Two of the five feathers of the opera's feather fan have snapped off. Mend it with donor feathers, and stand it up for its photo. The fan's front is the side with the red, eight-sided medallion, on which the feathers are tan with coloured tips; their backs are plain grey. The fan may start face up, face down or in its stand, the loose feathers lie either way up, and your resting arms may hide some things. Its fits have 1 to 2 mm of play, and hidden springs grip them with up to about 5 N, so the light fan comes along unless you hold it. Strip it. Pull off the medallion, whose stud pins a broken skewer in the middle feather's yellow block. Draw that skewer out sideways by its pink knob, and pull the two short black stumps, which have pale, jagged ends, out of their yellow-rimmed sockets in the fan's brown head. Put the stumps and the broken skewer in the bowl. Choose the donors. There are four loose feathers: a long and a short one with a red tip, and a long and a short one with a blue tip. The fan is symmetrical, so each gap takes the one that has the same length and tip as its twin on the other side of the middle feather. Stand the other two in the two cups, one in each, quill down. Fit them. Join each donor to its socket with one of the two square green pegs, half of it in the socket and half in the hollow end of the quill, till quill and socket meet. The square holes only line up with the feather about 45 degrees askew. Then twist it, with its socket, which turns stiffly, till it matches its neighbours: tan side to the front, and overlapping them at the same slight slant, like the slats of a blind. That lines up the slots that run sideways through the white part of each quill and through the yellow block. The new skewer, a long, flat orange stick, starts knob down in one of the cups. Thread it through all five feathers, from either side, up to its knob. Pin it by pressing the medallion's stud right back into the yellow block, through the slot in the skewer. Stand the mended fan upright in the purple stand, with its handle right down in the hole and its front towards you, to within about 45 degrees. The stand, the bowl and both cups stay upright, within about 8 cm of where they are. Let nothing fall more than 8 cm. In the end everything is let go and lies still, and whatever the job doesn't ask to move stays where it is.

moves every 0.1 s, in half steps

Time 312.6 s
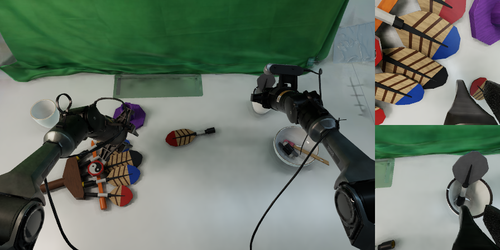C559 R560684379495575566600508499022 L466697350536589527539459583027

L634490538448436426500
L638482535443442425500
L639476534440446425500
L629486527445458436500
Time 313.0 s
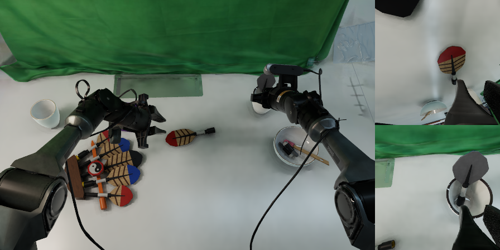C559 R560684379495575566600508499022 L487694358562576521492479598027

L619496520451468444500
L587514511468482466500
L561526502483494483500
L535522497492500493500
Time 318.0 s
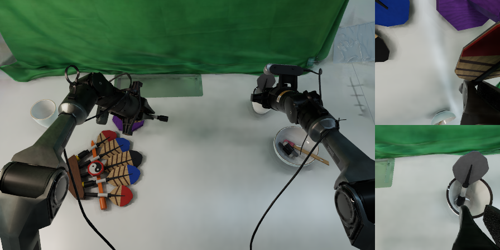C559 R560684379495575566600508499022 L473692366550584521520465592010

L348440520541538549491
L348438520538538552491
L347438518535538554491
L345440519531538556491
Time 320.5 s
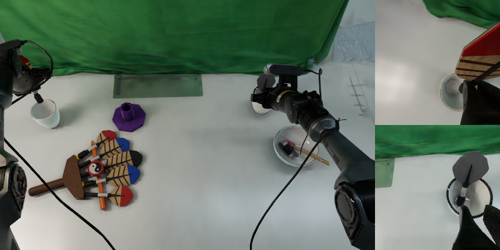C559 R560684379495575566600508499022 L396676376481590539590499544010

L502518499
L502534496501498502491
L503544498502496503491
L506554498504494502491
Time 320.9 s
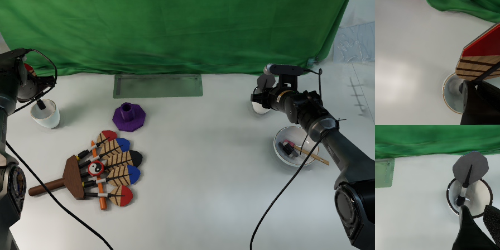C559 R560684379495575566600508499022 L396683375480590538590501544010

L508562497503496500491
L508558497
L508550497
L507534500
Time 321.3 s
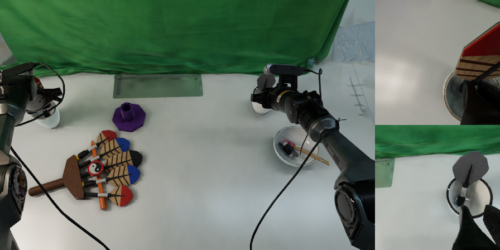C559 R560684379495575566600508499022 L397694373479590538589502545010

L507522502
L505510504
L504504502
L504502502
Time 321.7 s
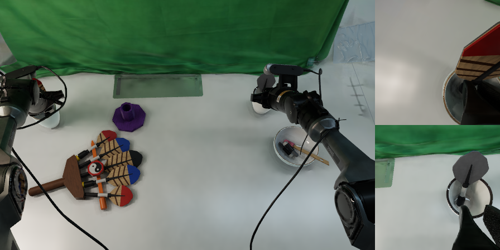C559 R560684379495575566600508499022 L397696374479590539589501545010

L504502499
L503502500
L503502500
hold
hold
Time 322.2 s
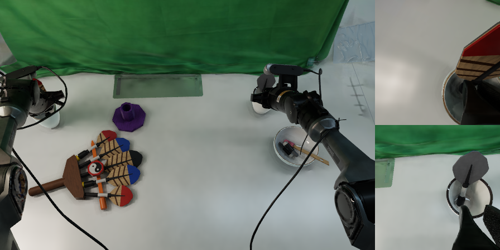C559 R560684379495575566600508499022 L397696374479590539589501545010

hold
hold
hold
L500500500500500500514
L501500502500500500514
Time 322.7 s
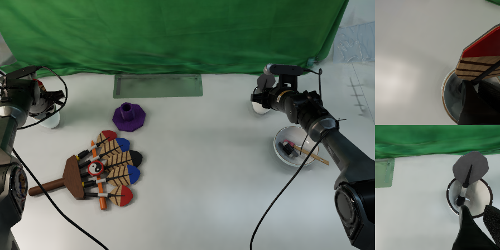C559 R560684379495575566600508499022 L397696374479590539589501545018

L500500500500500500510
hold
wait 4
L504486492
L507472485
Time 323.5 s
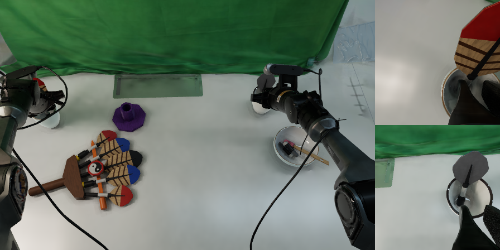C559 R560684379495575566600508499022 L398695373479589539589501545023

L513446473
L519424461
L531440438484526512500
L542468419469552522500
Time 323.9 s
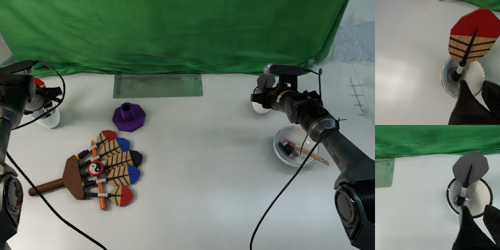C559 R560684379495575566600508499022 L401685368479590539592504539023

L549500407455578530500
L547516401448590533500
L543518399448596533500
L540518396448598531500
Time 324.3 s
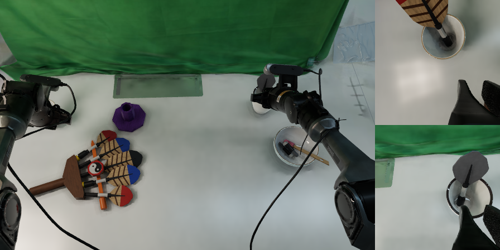C559 R560684379495575566600508499022 L409686352480595525596524487023

L536516394450600527500
L531514393449600525500
L528514393449602522500
L524514391448602521500
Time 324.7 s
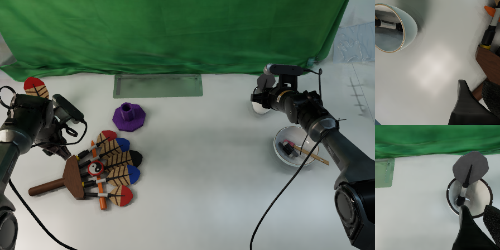C559 R560684379495575566600508499022 L415688336478597511569524431023

L518524403451588514500
L511534413451574511500
L502542442462544506500
L497546465471520504500
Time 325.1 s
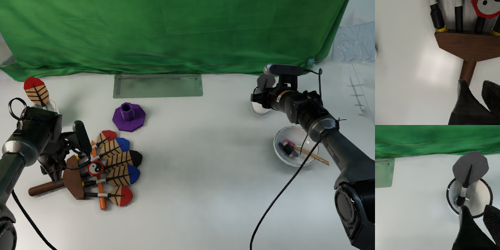C559 R560684379495575566600508499022 L417693325475597499537509408023

L496532481481506501500
L498524484486502501500
L499512486490500500500
L498510487491500502500
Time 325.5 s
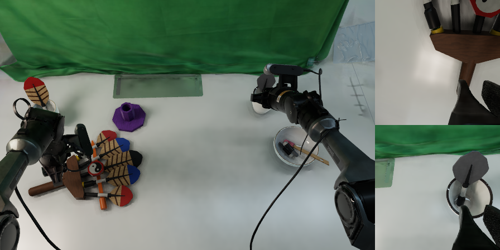C559 R560684379495575566600508499022 L416695325475597496537506407023

L498510487491500502500
L499510486490500500500
L499508488493502500500
L500504493
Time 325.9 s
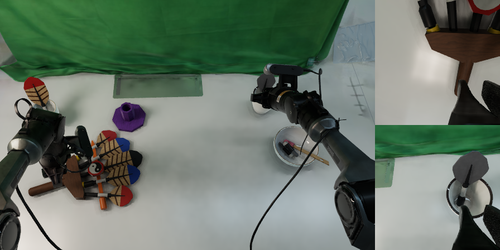C559 R560684379495575566600508499022 L416696323474596493536503407023

L500502497
hold
hold
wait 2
L499510498500500500522
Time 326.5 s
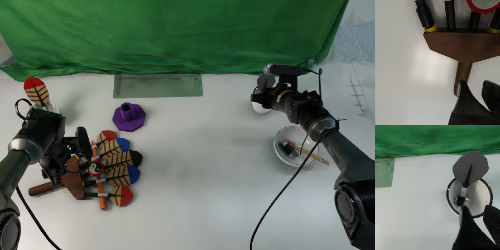C559 R560684379495575566600508499022 L416696323474596492536502407028

L498522497497500500522
L495540496497500500511
L492554499497500500500
L487560499
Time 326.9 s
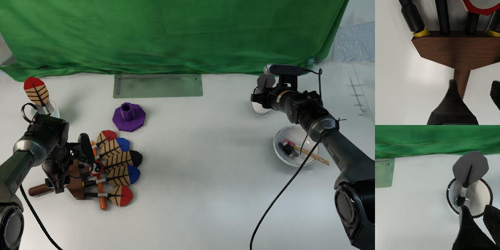C559 R560684379495575566600508499022 L416703321475596489535498406045

L483562500
L482546503
L485534503
L489516505
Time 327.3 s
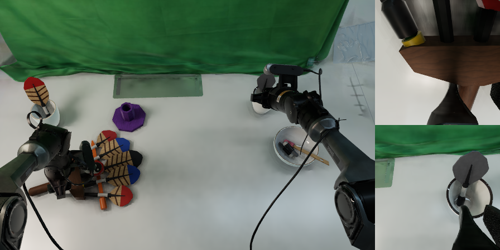C559 R560684379495575566600508499022 L415710320475596489534498406045

L492508506
L495502506
L495502506
L494502505
L494502505
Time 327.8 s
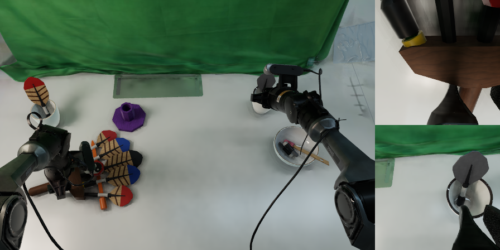C559 R560684379495575566600508499022 L414711321475596489534499406045

L495500504
hold
hold
hold
hold
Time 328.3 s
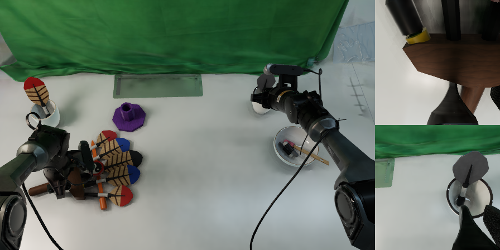C559 R560684379495575566600508499022 L414711321475596490535499406045

L500500500500500500460
L500500500500500500460
L500500500500500500471
L502500499500500500479
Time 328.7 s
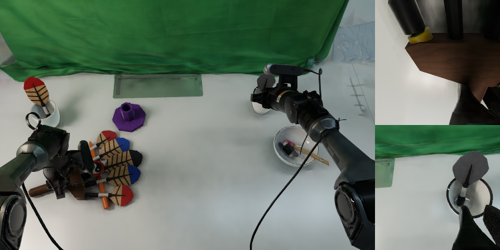C559 R560684379495575566600508499022 L414711321475596490535500406022

L502500499500502500479
L500500500500502500479
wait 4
L502482499
L502466499
L520444510510494493490
L538422522522486486490
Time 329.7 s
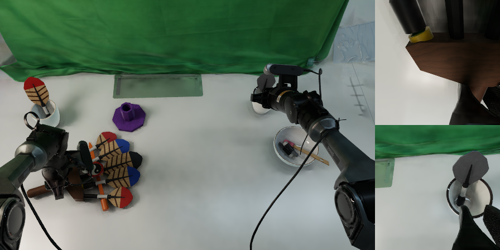C559 R560684379495575566600508499022 L414708320475596490536499407022

L583416556549470469490
L621420580570458454490
L644424598581450441490
L652424602583448434490
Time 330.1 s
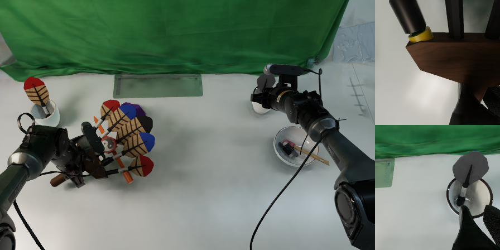C559 R560684379495575566600508499022 L431699330496598519557518420022

L647420603582448430490
L642414606584448426490
L632400609585446423490
L625384609585444420490
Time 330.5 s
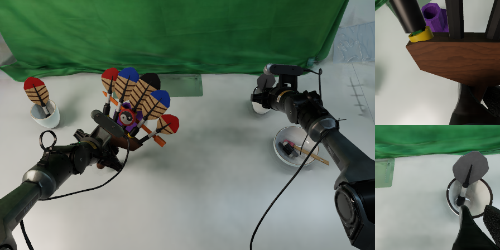C559 R560684379495575566600508499022 L454693344518580558582520447022

L607374595578448423490
L591374580570454426490
L561396557553464441490
L540416540540472453490
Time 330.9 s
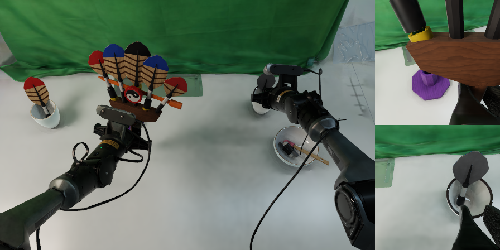C559 R560684379495575566600508499022 L468680354523550583596503471022

L520436527526482471490
L510448520519488481490
L503456515515492489490
L503458515513494491490
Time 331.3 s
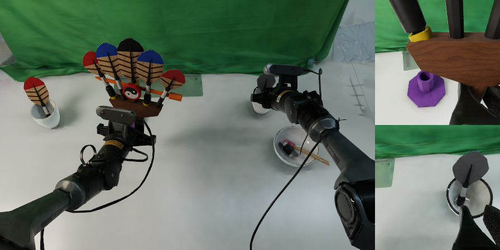C559 R560684379495575566600508499022 L469678355522545586597498476022

L503458515514496492490
L503458515514496492490
L504462512512498493490
L503470510509498496490
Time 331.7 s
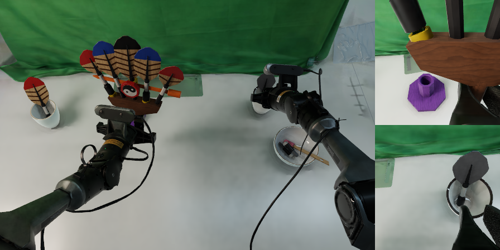C559 R560684379495575566600508499022 L469676357522542588597497478022

L503478508506500498490
L502484503
L501490502
L500496500
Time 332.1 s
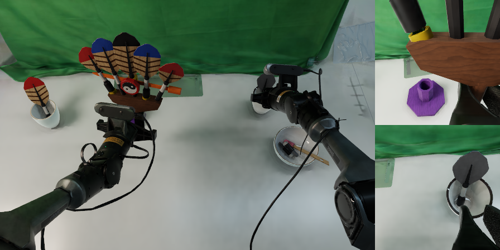C559 R560684379495575566600508499022 L470674357522540589597496478022

L500496500
hold
hold
hold
hold
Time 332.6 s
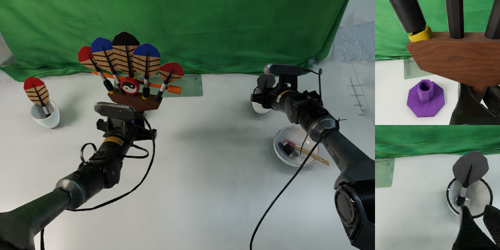C559 R560684379495575566600508499022 L470674357522539589597496478022

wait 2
L493502510502498499490
L484500522504498499490
L470498544510496500490
L458502561513492501490
L447504576516490501490
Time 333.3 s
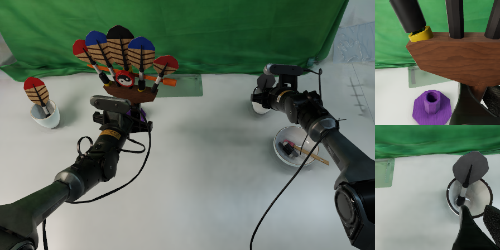C559 R560684379495575566600508499022 L466672364520534592598497479022

L443506584518490501490
L450514571516492501490
L461522556513494501490
L476530532507498500490
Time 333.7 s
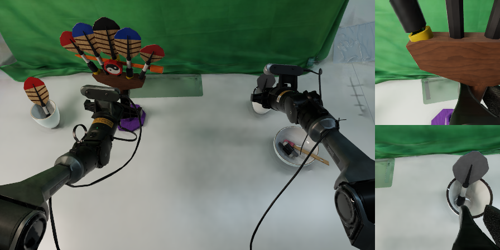C559 R560684379495575566600508499022 L458673375516527595599500484022

L489534515
L495526506
L495518504
L496514501
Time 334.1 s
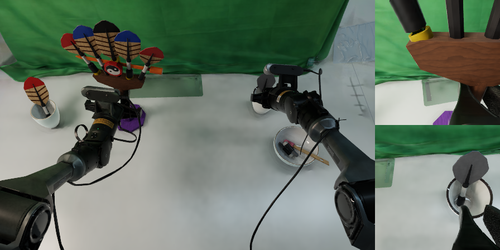C559 R560684379495575566600508499022 L458676376516525595599500484022

L496514501
L496514501
L496514501
L497514500
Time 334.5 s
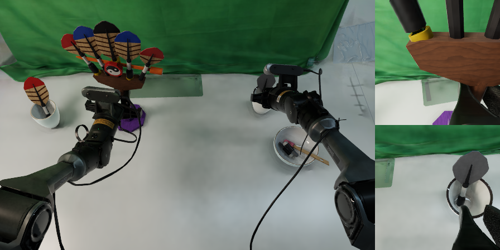C559 R560684379495575566600508499022 L458676377516525595599500483022

L497510500
L497506500
L497504500
L499504498
hold
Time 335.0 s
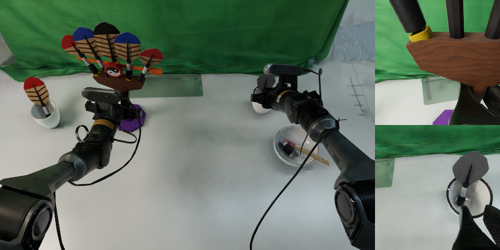C559 R560684379495575566600508499022 L458677377516526595599500484022

hold
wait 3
L500504500
L500508500
L500516500
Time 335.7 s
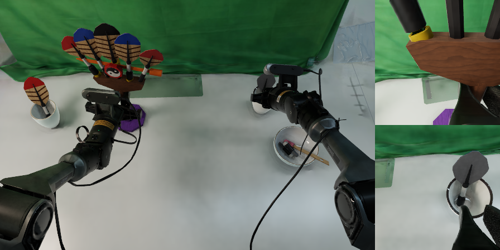C559 R560684379495575566600508499022 L458678376516526595599500484022

L500520500
L500524500
L501524502498500501490
L502524499
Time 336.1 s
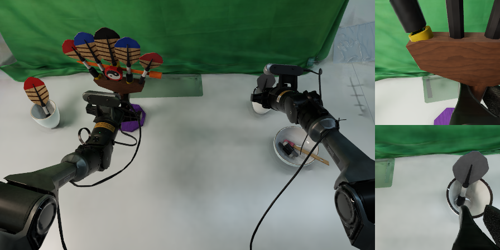C559 R560684379495575566600508499022 L457681377515525596599500484022

L502522499
L502516499
L502506499
L502504499
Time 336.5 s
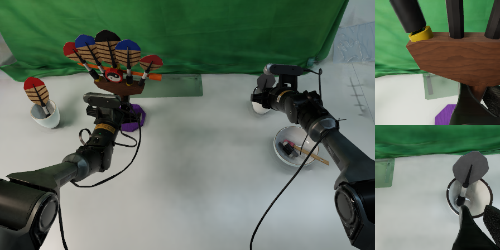C559 R560684379495575566600508499022 L457683377515526595599500484022

L502504499
L502504499
L502504499
L502504499
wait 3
L502508499
L502512499
L502520499
L502526499
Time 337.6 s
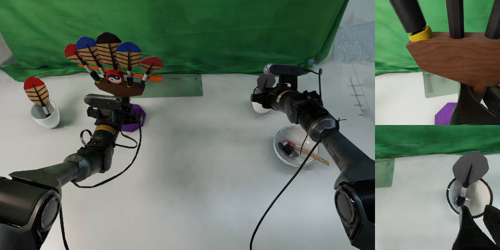C559 R560684379495575566600508499022 L457685377515526595599500484022

L502532499
L502536499
L502534499
L502530499
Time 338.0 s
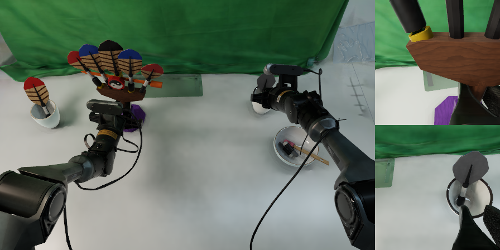C559 R560684379495575566600508499022 L457690377515526595599500484022

L503520500
L503512500
L502512499
L502512499
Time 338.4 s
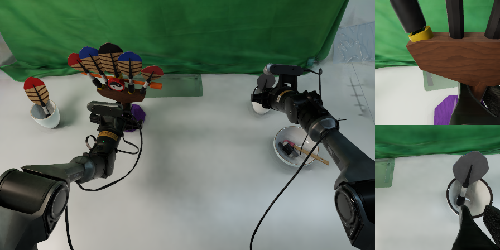C559 R560684379495575566600508499022 L457691377515525596599500485022

L502512499
L502512499
L502512499
L502512499
L502512499
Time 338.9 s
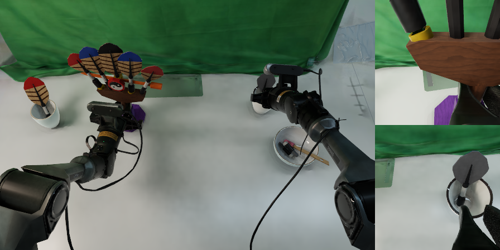C559 R560684379495575566600508499022 L457691377515524596599500485022

L502510499
L502510499
L502510499
L502510499
L502508499
L502508499
L502508499
L502508499
L502506499
L502506499497500500522
L502506499497500500522
L502506499497500500517
L498490501
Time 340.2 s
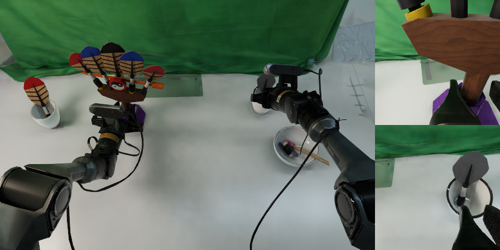C559 R560684379495575566600508499023 L457695376515528595599500484042

L497482502
L497482502
L497484502
L498484501
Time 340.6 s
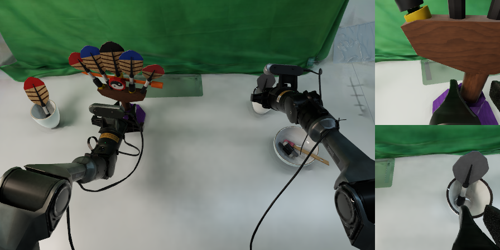C559 R560684379495575566600508499023 L457694377515527595599500484042

L498486501
L495488486
L492488472
L487488445
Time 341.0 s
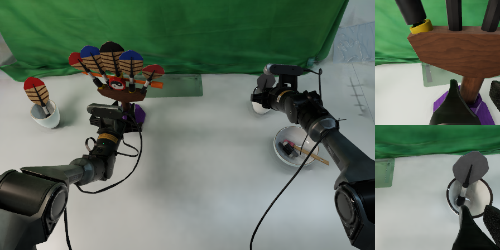C559 R560684379495575566600508499023 L457692374515526595599500484042

L486488426
L483458433503502488500
L481428447505506474500
L471392481507510462500
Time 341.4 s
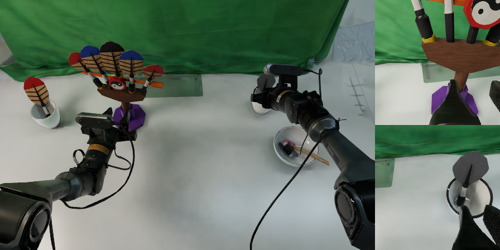C559 R560684379495575566600508499023 L454682365519522596598491482042

L459374505507512455500
L444374511503510460500
L434372511501508464500
L420380502498500474500
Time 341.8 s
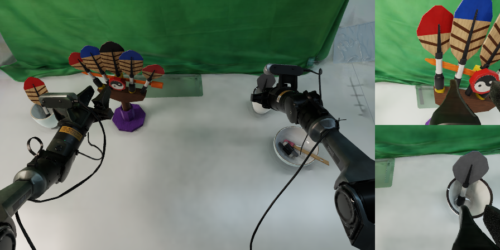C559 R560684379495575566600508499023 L445659366528512595593470477042

L411388493496494481500
L412408488495490489500
L415422486494486492500
L433448487495488496500
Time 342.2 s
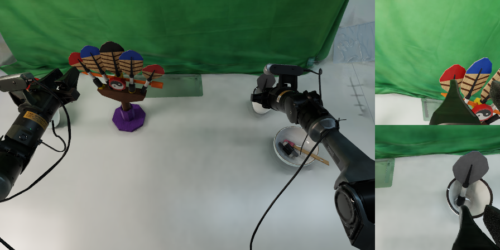C559 R560684379495575566600508499023 L431642365524510597591463482042

L448464491496488498500
L469484495497492500500
L482496499
L488500501
